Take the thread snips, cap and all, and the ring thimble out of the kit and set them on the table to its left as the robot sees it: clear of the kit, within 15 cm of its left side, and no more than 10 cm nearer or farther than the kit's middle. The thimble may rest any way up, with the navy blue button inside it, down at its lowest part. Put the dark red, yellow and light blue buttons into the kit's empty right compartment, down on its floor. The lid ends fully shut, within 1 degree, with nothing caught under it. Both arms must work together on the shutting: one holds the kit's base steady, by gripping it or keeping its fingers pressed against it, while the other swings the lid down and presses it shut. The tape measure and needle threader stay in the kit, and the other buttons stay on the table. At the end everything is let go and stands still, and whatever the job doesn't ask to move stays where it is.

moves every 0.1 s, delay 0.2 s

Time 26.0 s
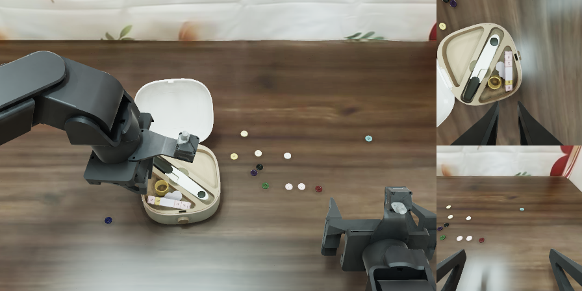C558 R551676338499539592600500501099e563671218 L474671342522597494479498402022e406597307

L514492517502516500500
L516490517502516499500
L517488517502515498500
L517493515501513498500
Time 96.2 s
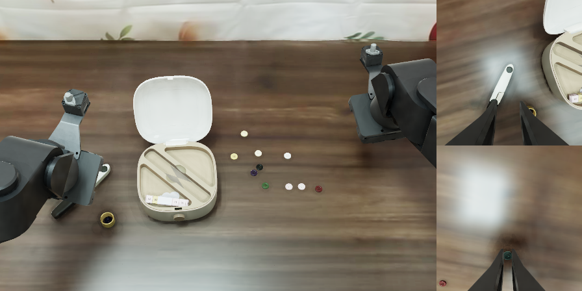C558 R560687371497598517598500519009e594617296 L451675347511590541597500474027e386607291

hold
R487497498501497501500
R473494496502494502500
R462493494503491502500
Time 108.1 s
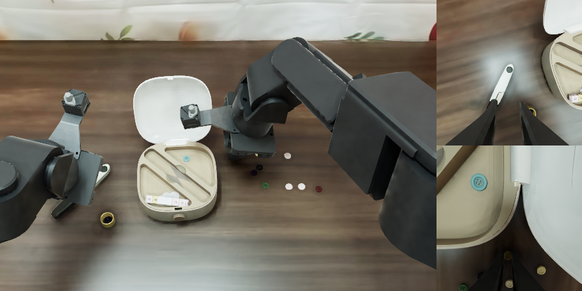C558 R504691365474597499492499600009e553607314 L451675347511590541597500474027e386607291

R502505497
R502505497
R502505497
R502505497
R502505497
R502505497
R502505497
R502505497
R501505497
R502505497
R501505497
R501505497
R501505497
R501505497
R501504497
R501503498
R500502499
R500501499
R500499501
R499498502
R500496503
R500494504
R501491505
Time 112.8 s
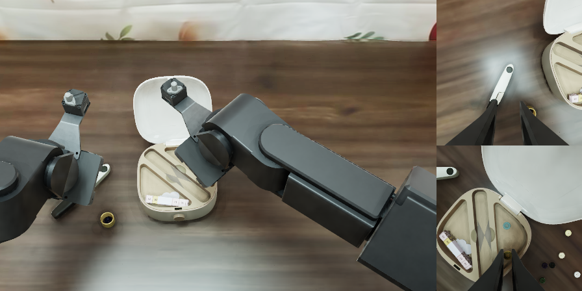C558 R492676354472592528570500571009e573629300 L451675347511590541597500474027e386607291

R501500504
R500501504
R500501504
R500499504
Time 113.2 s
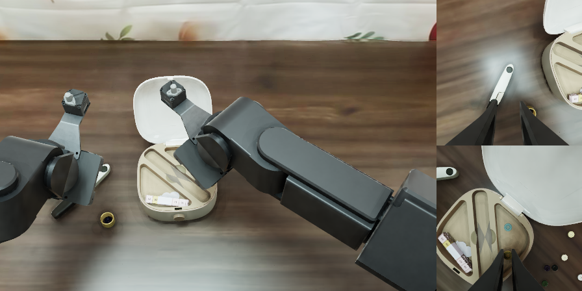C558 R492678354471592528571500571009e572630299 L451675347511590541597500474027e386607291

R500497503
R500496503
R500496503
R500496503
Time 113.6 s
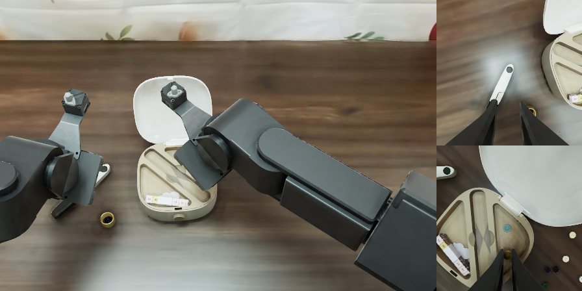C558 R492679354471592528571500571009e572630299 L451675347511590541597500474027e386607291

R500496503
R500496503
R500497502
R500498501
hold
R500502502
R500505502
R501508502
R501508501
R501506500
R500505499
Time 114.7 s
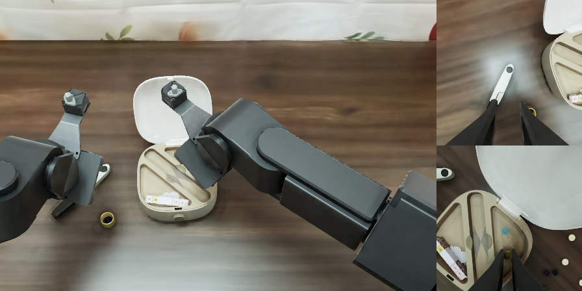C558 R492679355471591529571500571009e572630299 L451675347511590541597500474027e386607291

R500505498
R500505498
R500505497499501500506
R500505497499501500506
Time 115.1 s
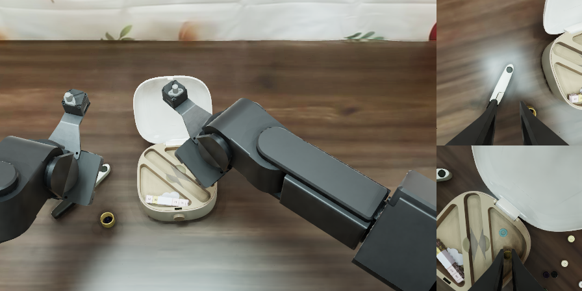C558 R492680356471591529571500570009e571630299 L451675347511590541597500474027e386607291

R500504497500500500505
hold
hold
hold
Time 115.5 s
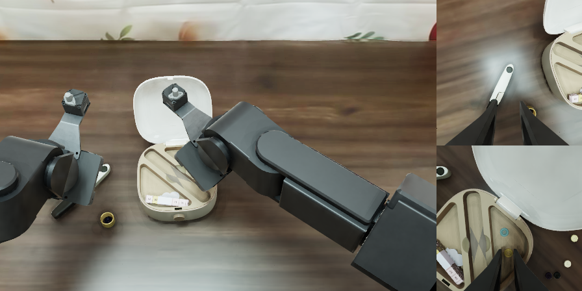C558 R492681355471591529571500570014e571631299 L451675347511590541597500474027e386607291

R500498501
R499495503
R498491504
R498486505
R506479504
R514473504
R527475502500503501511
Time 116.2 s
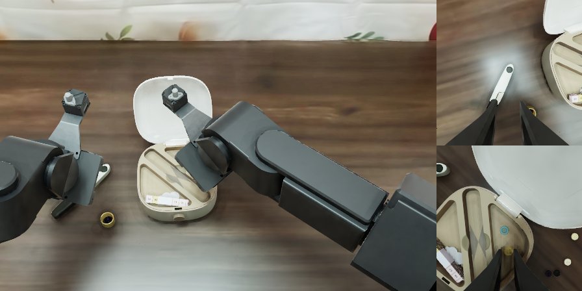C558 R492681355472592528571500570014e572631299 L451675347511590541597500474027e386607291

R543481504499507499511
R542485504499507498507
R538488500498507498500
R537490499497508498500
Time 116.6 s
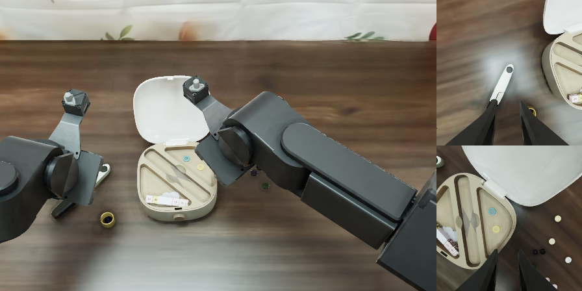C558 R501676354475593526574501567023e578628298 L451675347511590541597500474027e386607291

R539491500497508498500
R541494499496509497500e526484494
R541495497496509497500e526482494
R541494499497507495500
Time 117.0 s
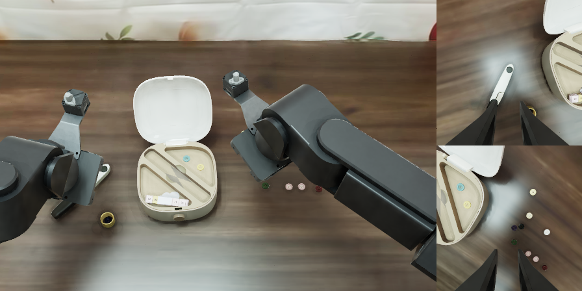C558 R514674353481595523581502559024e586626295 L451675347511590541597500474027e386607291

R540495500497508496500
R539498499497508497500
R536499499497507497500e521482495
R526507500498505498500e514485498
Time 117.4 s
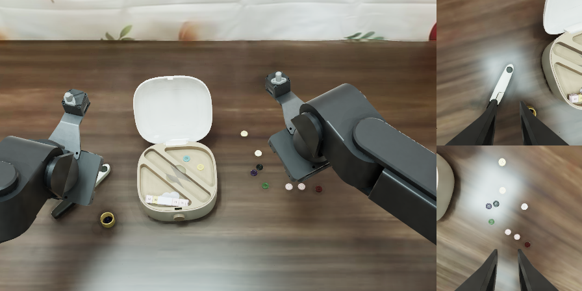C558 R528675351488598518587501550024e594622292 L451675347511590541597500474027e386607291

R515512502
R508514502
R509514501499502499500
R508514499498502499500
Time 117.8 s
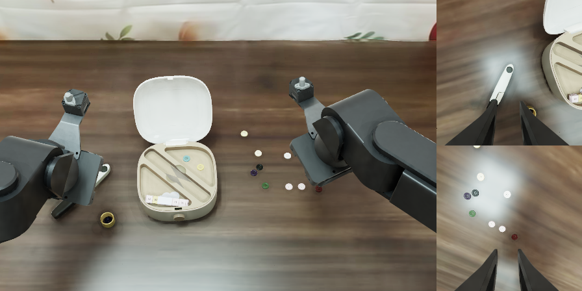C558 R535678351491598517589501546024e597620291 L451675347511590541597500474027e386607291

R507512499e501494502
R505510500e501493503
R506507502
R506501507
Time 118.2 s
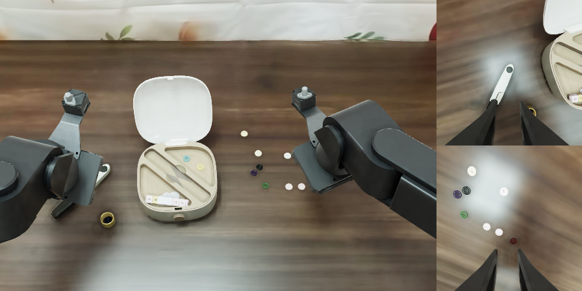C558 R536684349490598515589502545024e597620291 L451675347511590541597500474027e386607291

R506503506
R505503504
R504502503
R503500503
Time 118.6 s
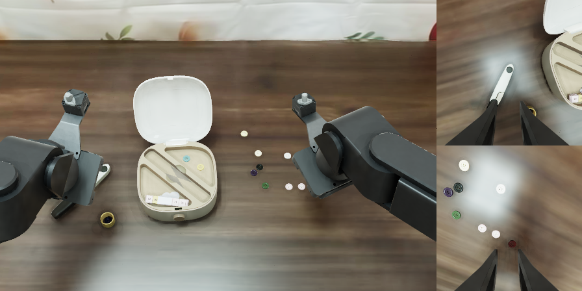C558 R537686350491598515590501544024e597620291 L451675347511590541597500474027e386607291

R502499502
R502499502
R502499502
R502499502
R502499502
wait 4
R501502502
R501505503
R501507502
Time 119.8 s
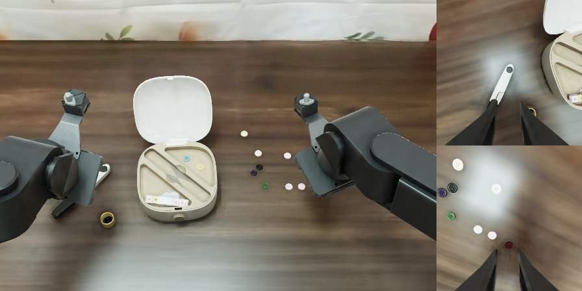C558 R538687350492598516590501544024e597620291 L451675347511590541597500474027e386607291

R498507500
R496507499
R495507498
R496507497
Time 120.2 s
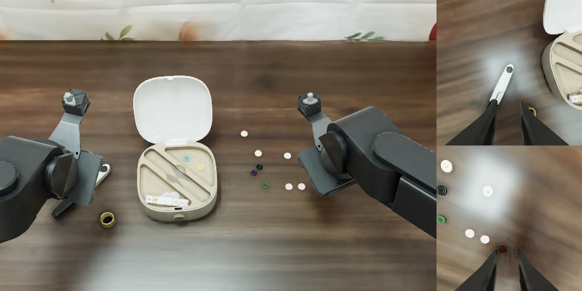C558 R539688352492598516590500543024e597620291 L451675347511590541597500474027e386607291

R496507496
R495508495
R495508495
R496509494
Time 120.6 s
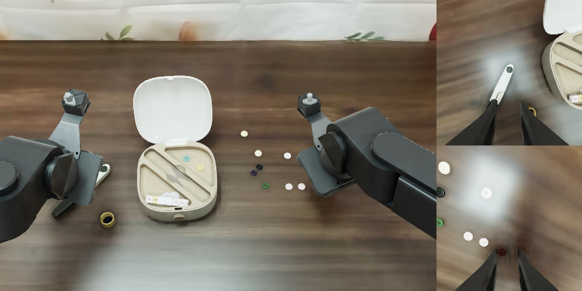C558 R539689352492598517590500543024e596621292 L451675347511590541597500474027e386607291

R496508495
R497507495499500500483
R496505496500500500483
R496504496500499500491
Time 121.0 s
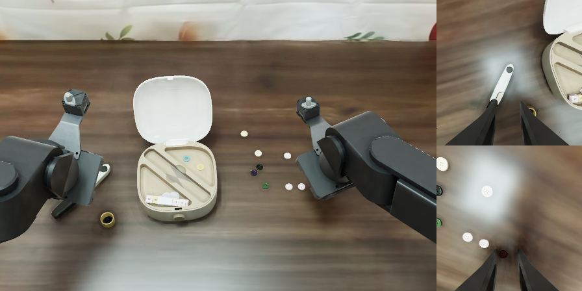C558 R539691351492598516590500543020e596621291 L451675347511590541597500474027e386607291

R495504495
R495504495
R495504496
R496504496
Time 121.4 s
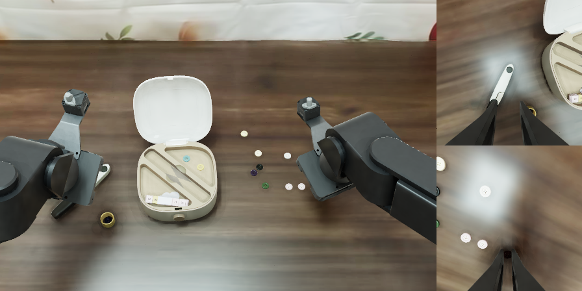C558 R539691352493598517590499543009e596621291 L451675347511590541597500474027e386607291

R496504495
R496504495
R497504496
R497504496
R497504496
R497504496
R497504496
R497504496
R497504496
R497504496
R497504496
R497504496
R498503497
R499502498
R499501499
R499500500
R499498501
R499497502
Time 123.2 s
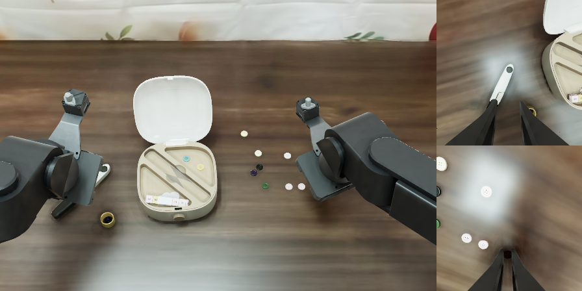C558 R539691352492598517590499543009e596621291 L451675347511590541597500474027e386607291

R500495504
R500493506
R501490507
R502487508
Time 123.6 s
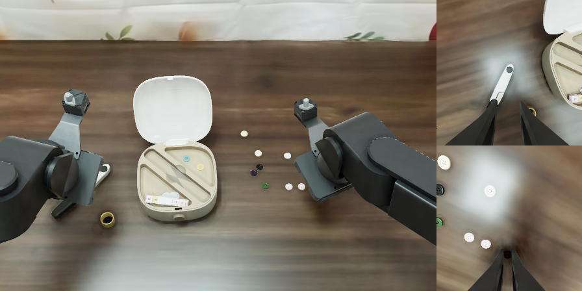C558 R538691351492598516590500544009e596622291 L451675347511590541597500474027e386607291

R502483508
R502479508
R502480510
R502483510503501501500
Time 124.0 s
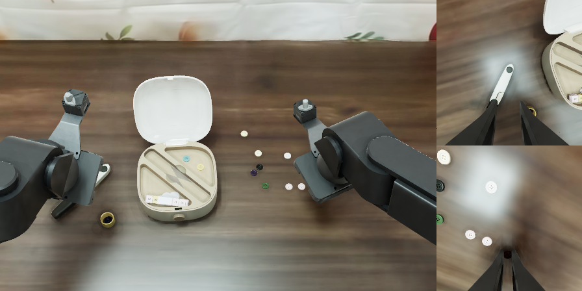C558 R538691350493599514590500544009e596621292 L451675347511590541597500474027e386607291

R504486510
R505487509
R505487509
R504487509
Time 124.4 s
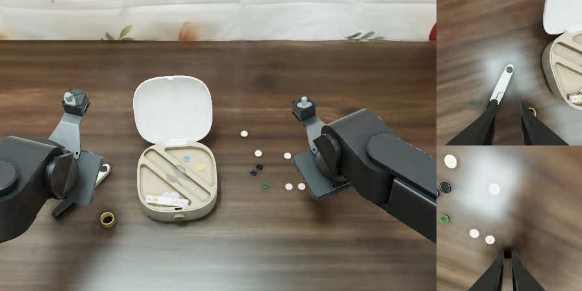C558 R538689350493599514590500544009e596621292 L451675347511590541597500474027e386607291

R503490507
R503494504
R504497502
R504497502
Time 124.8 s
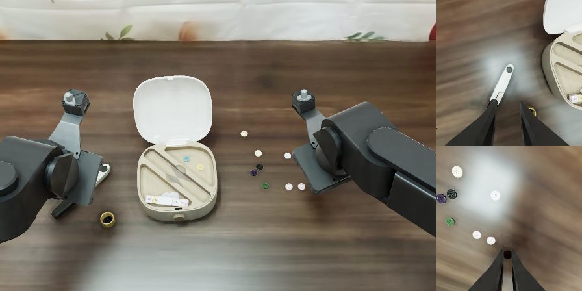C558 R537687352492598516590500545009e596620293 L451675347511590541597500474027e386607291

R503498502
R501499501
hold
R488496502501498501500
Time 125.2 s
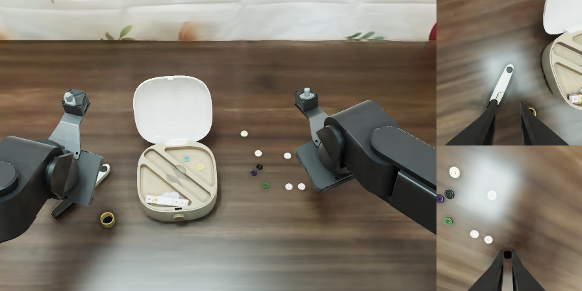C558 R538686352492598516590500544009e596619293 L451675347511590541597500474027e386607291

R476492504503495502500
R464488506504493503500
R453488505505491504500
R452489504505490504500
R455490503504491503500
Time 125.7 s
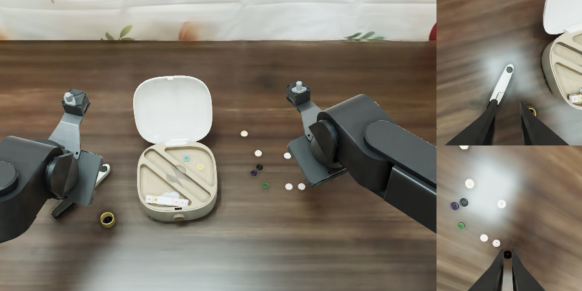C558 R533683354490598519588500547009e594619294 L451675347511590541597500474027e386607291

R457490504504492503500
R457490504504492503500
R458492504504492502500
R459491505505492502500
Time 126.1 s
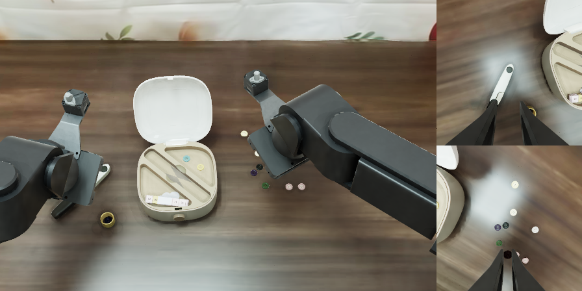C558 R517678356482596523583502556009e587619298 L451675347511590541597500474027e386607291

R460493505505492502500
R462495504504492502500
R466497503503494501500
R471498503503495500500
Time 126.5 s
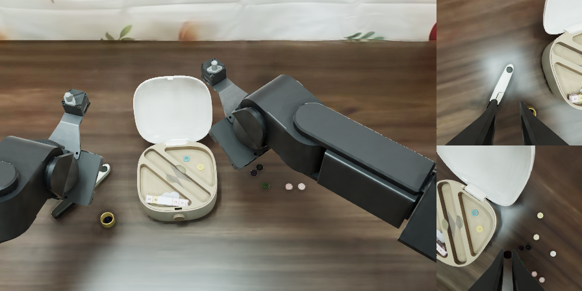C558 R503673358475593527577502564009e580619302 L451675347511590541597500474027e386607291

R475499502502495500500
R483501501501497499500
R489508501
R491514500501498499500
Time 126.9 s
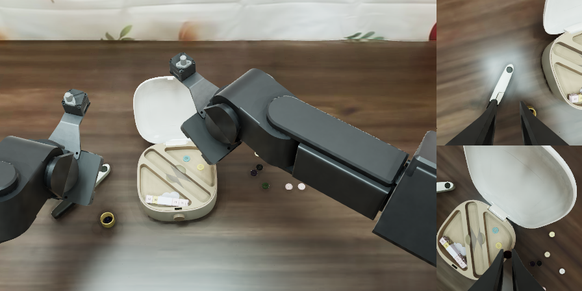C558 R494670359471591529573502569009e574618305 L451675347511590541597500474027e386607291

R493517499e491510498
R494517497
R492519494
R492514495
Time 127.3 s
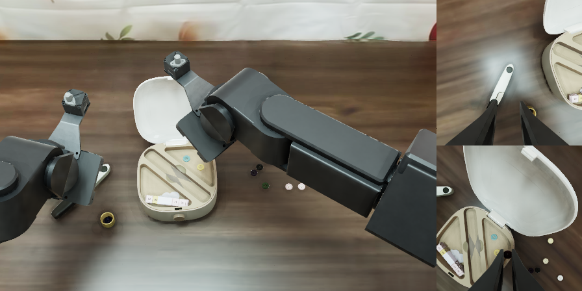C558 R493672361471591531572499570009e572619305 L451675347511590541597500474027e386607291

R493512496
R494513496
R494514495
R494514494
